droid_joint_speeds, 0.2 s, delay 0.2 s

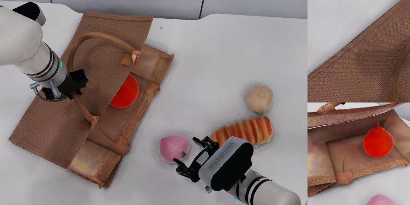R joints 25 90 33 104 -161 34 31, 324 -34 103, 43 54 -72, 77 -63 -1, 55. L joints -83 -69 3 -60 -130 48 129, 425 216 159, 9 -8 -99, 49 -86 12, 13. Camera 162 31 937, 31 2 -95, 7 -100 0

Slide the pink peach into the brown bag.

[-0.16, 0.03, 0.08, 0.07, 0.05, 0.04, -0.17, 0.00, 0.00, 0.00, 0.00, 0.00, 0.00, 0.00, 0.00, 1.00]
